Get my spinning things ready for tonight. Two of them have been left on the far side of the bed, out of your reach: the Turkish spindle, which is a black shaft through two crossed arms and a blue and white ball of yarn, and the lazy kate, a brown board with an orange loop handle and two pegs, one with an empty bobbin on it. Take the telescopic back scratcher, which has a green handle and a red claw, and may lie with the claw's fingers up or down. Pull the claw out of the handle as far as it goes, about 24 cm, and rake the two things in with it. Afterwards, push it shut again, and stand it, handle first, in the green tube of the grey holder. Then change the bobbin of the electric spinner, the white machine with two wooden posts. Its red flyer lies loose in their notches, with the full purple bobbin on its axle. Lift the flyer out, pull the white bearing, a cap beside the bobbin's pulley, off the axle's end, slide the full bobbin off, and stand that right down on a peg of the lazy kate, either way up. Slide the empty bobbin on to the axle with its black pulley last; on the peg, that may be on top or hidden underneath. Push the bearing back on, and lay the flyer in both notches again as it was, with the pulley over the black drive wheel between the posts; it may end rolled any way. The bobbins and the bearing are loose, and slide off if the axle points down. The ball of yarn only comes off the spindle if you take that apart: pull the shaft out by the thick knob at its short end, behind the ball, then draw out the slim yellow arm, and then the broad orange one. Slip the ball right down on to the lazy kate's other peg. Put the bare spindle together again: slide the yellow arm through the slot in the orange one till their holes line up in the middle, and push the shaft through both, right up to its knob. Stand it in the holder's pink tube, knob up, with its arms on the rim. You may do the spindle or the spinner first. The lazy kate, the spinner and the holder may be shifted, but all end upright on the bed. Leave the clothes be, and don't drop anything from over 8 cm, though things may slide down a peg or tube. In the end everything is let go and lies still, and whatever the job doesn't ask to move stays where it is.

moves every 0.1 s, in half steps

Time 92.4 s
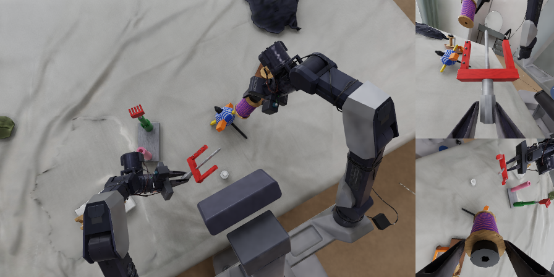C578 R534701326464593507409464519059 L481736268585550518538465414021

R531508560515504481490
R533512557515502481490
R534516562516502479490
R533516560515504481490
R533520557515502481490
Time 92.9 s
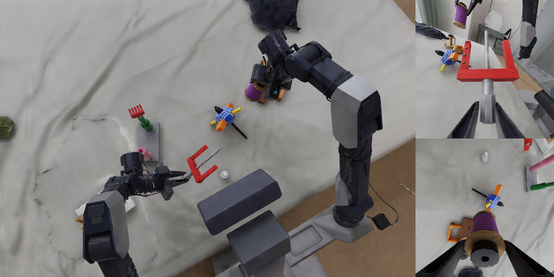C578 R541706341481596520404478516059 L481737268585550518538465414021

R533526560516502479490
R532526559516502479490
R531526556515502481490
R527522549513502484490
R524518543512502486490
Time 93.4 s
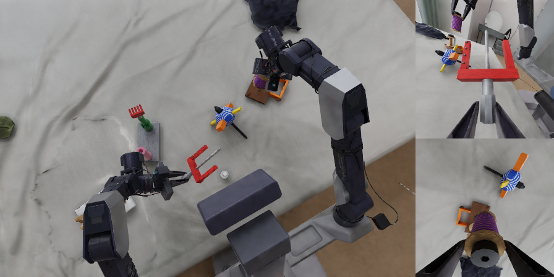C578 R548714353497595531401493515059 L481737268585550518538465414021

R519512536510502490490
R514504524508502493490
R512506516505502496490
R509508512504500497490
R509508509
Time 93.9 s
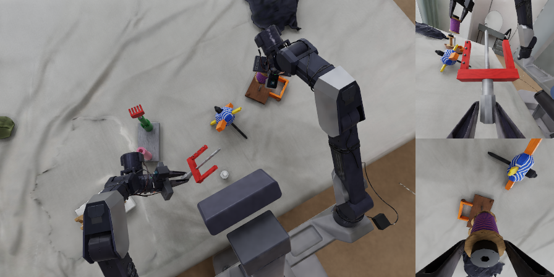C578 R549717358501594535401496515059 L481737268585550518538465414021

R510508508504502497490
R510506508
R508506507504500497490
R508504507
R506498506
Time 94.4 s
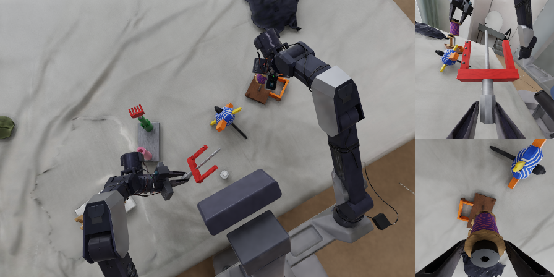C578 R550721359503593536401497515059 L481737268585550518538465414021

R507494504
R507492504
R507490504
R505490503
R505490503
R503490504
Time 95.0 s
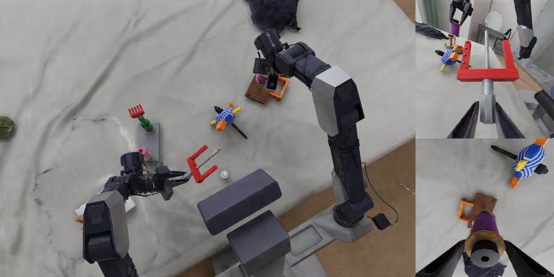C578 R551721359503593536401498515059 L481737268585550518538465414021

R503490504
R502494501
hold
hold
hold
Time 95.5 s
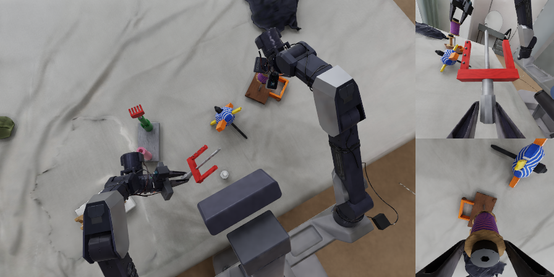C578 R551720359503593537401498515059 L481737268585550518538465414021

hold
R499506497497500498490
R499508493494500499490
R497510496
R497508498
R498506499
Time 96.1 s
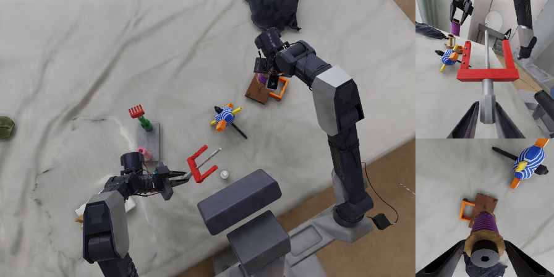C578 R551721359504594535401499515059 L481737268585550518538465414021

R498506499
R498504499
R498504499
R498504499
hold
hold
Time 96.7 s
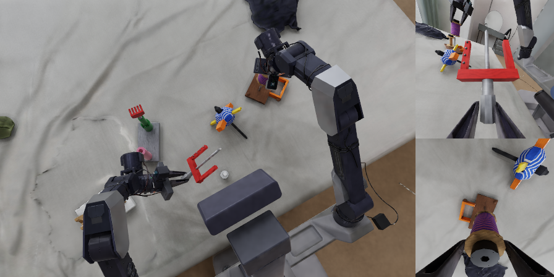C578 R551721359504594534401499515059 L481737268585550518538465414021

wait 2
R498504499
R499506497
R499506497
hold
R497504501
R497510501
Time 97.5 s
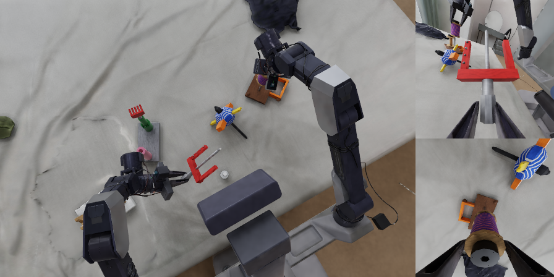C578 R551723359504594535401499515059 L481737268585550518538465414021

R498516499
R500520496
R499514497
R499512497
R498514499
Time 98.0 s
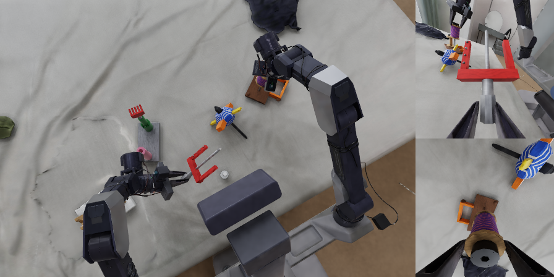C578 R551726359504594535401499515059 L481737268585550517538465414021

R500512500
R501508498
hold
hold
hold
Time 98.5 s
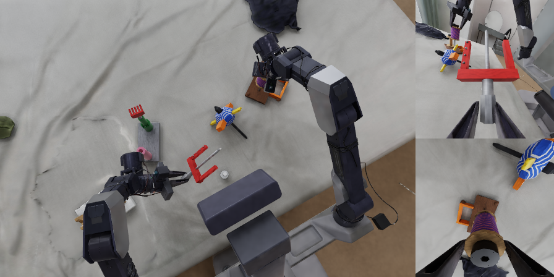C578 R551727358504594534401499515059 L481737268585550517538465414021

hold
R498526499
R498552499499500502490
R502544497
R500544496
R502546497
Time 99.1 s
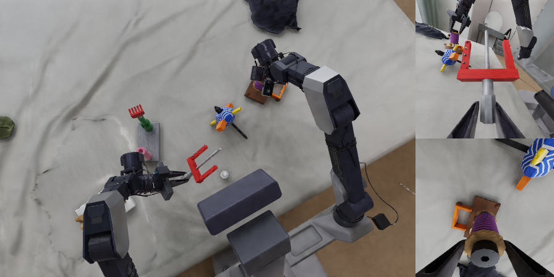C578 R550735359503594535401497515059 L481737268585550517538465414021

R502546497
R502538497
R501530498
R502526497
R502522497
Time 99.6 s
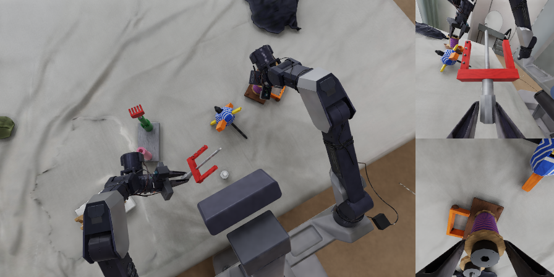C578 R550743358503594535401498515059 L481737268585550517538465414021

R501520498
R501522498
R501522498
R501520498
R501520498
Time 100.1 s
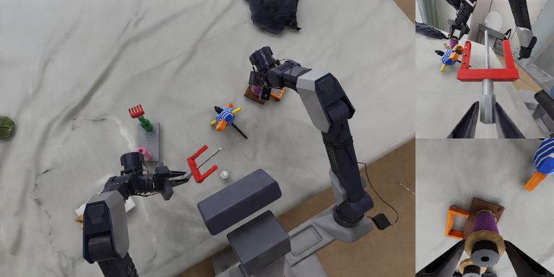C578 R550744358503594535401497515059 L481737268585550517538465414021

R501518498
R501518498
R501516498
R501518498
R501518498
R501516498
R501516498
R502506497
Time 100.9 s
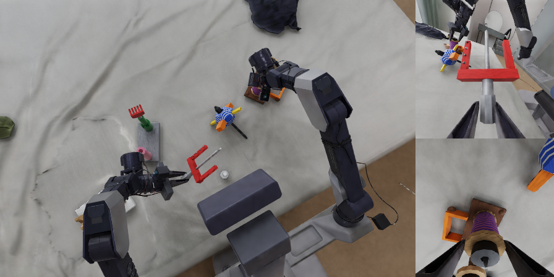C578 R550747358503594535401498515059 L481737268585550517538465414021

R501494498
R501494498
R501494498
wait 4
R500500500498500499515
R500500500498500499515
R499500502500500500513
